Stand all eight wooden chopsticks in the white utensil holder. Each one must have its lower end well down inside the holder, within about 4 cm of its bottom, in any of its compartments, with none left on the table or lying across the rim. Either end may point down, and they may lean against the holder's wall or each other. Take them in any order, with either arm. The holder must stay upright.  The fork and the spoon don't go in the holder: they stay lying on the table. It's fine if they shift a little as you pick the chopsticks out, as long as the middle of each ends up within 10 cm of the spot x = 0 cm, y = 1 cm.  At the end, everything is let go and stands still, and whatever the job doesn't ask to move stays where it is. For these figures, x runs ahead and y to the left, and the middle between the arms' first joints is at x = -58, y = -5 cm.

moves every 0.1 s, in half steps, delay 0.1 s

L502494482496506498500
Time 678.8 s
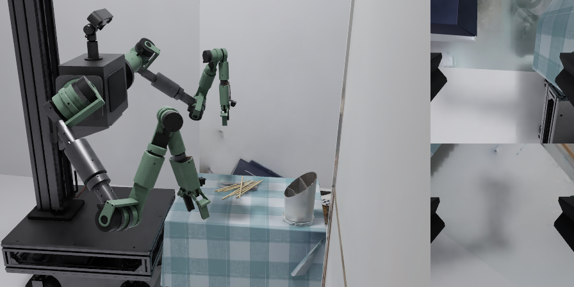C520 R484682587527596499553484417077e434666560 L509678810504600499488499401077e476656844

L500490462494514499500
R496502498 L505482429485532493500e513478509
L506478403477548488500e512478515
L507480391472564481500
L508484381467574473500
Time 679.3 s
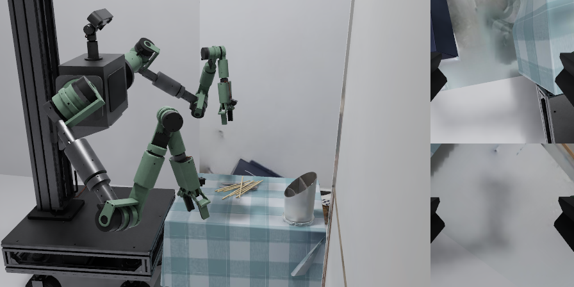C520 R484682587527596499553484417077e434666560 L511674796508599486467490406077e478653844

L509490376466574463500
L507498377468572459500
L506506385474560462500
L505512393478546466500
L500514420486530477500
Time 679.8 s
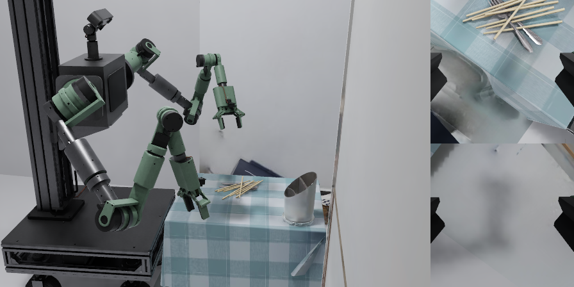C520 R484682587527596499553484417077e434666560 L515671762520583448410494456077e471662841

L496514446493516489500
L497508472498508496500
L495504490
L496504498
L496504498
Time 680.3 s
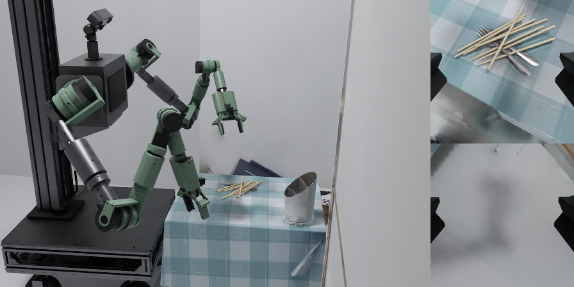C520 R484682587527596499553484417077e434666560 L515672752521578442406501467077e468666838

L496504498
L496504498
L496504500
L498502500
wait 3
L504504498497488510500
L508508497496474523500
L514514495494454539500
L517518494491438553500
L515518492490432557500
L513518493492430557500
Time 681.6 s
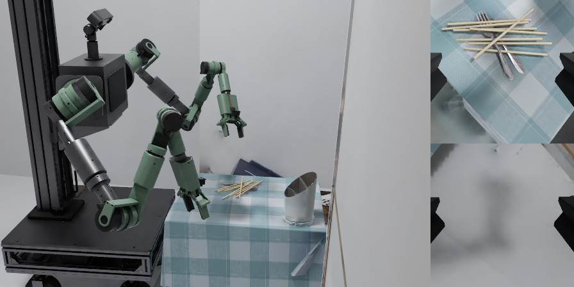C520 R484682587527596499553484417077e434666560 L518676751516581444431469435077e469667831

L514518495494428557500
L514518495496426559500
L512518495498428557500
L511520493498428555500
L512522495500426554500
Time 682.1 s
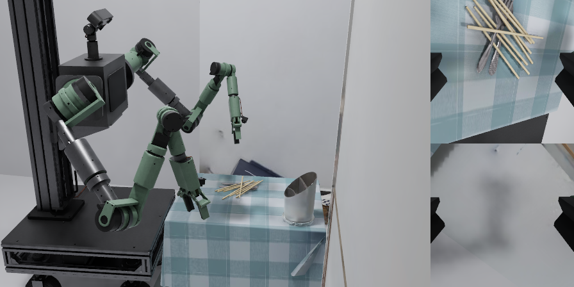C520 R484682587527596499553484417077e434666560 L521682750508585448512448416077e472668817

L512522495502424554500
L513524493504424554500
L513528493506424554500
L515532492505426550500
L515536492507428548500
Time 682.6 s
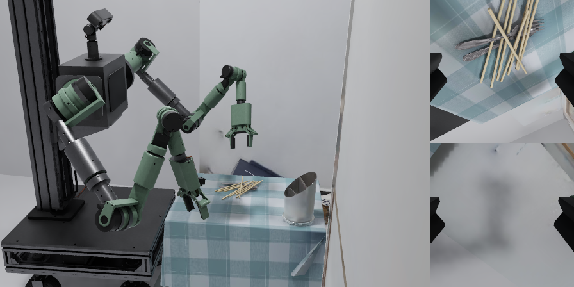C520 R484682587527596499553484417077e434666560 L525689749499588453585476453077e473667804

L514530495506448536500
L512524495504466522500
L506528497503482510500
L500532500
L500530500e490512521
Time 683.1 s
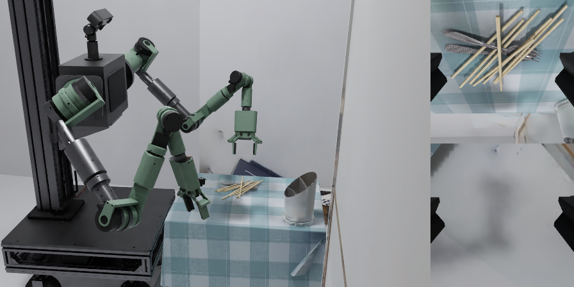C520 R484682587527596499553484417077e434666560 L528695748495589455599499487077e473667798

L500524500e492508523
L500514502
L500504502
L500500500
hold
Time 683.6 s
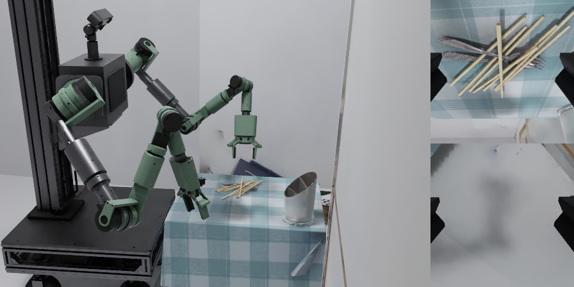C520 R484682587527596499553484417077e434666560 L527700747495589455599499486077e471669801

L496516484496500500460
L493532469494498501460
L490554465492496501460
L491570467492496501478
L492564481e474520517
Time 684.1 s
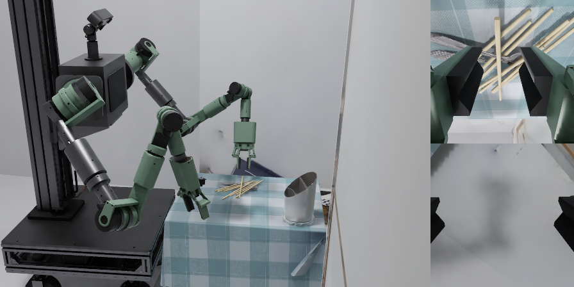C520 R484682587527596499553484417077e434666560 L527708742496587451599498489026e466672800

L495550492e488510523
L500534500
L500524500
L500512500500500502476
L500504500500500502476
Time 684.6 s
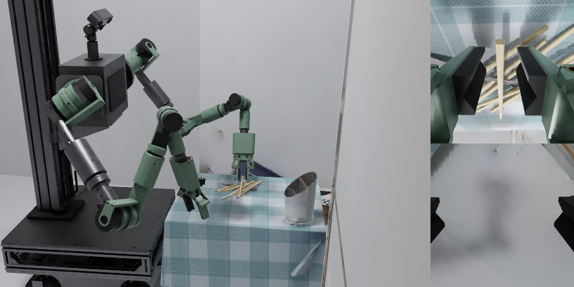C520 R484682587527596499553484417077e434666560 L526719739495586450599499489020e462675803

L500500500500500500486
Le501500512
Le503500512
hold
hold
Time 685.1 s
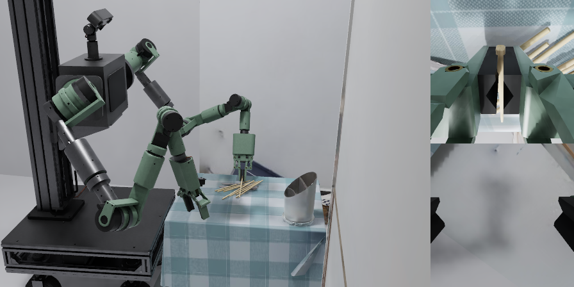C520 R484682587527596499553484417077e434666560 L526719739495586450599500488004e463675803

hold
L502472500
L502444498
L510404485499506494497
L517374474499510490497
L528362461498520478497
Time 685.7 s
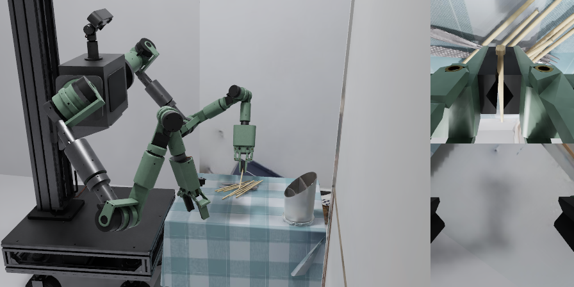C520 R484682587527596499553484417077e434666560 L527705738495586450599498487004e468671802

L531366453497530468497e563438485
L538372444498538458497e561434490
L544374439499546450497
L547380429502552443497
L552386422506556437497
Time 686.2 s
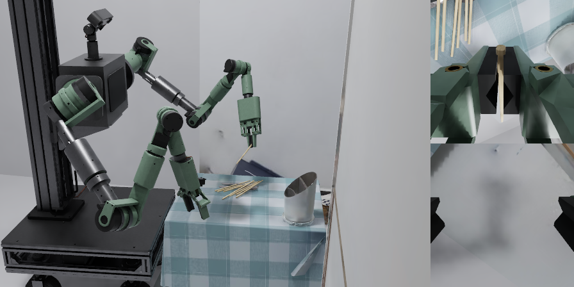C520 R484682587527596499553484417077e434666560 L536671724509585448582464455004e483654796

L556392416509560433497
L557398414513562428497
L561408407518562426497
L564414403522562423497
L568424398528562423497
